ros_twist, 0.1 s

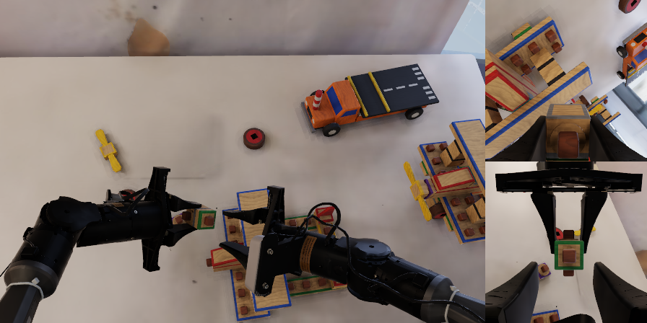R 229 66 218, 39 83 -40, 83 -13 55, 44. L 267 135 184, 32 -69 -64, 82 -13 55, 31. Camera 10 47 845, 48 0 -88, -1 -100 0

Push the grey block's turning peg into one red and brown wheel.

right_twist: {linear: {x: 0.006, y: -0.001, z: 0.000}, angular: {x: 0.00, y: 0.00, z: 0.00}}
right_gripper: {position: 0.045}
left_twist: {linear: {x: 0.000, y: 0.000, z: 0.000}, angular: {x: 0.00, y: 0.00, z: 0.00}}
left_gripper: {position: 0.000}
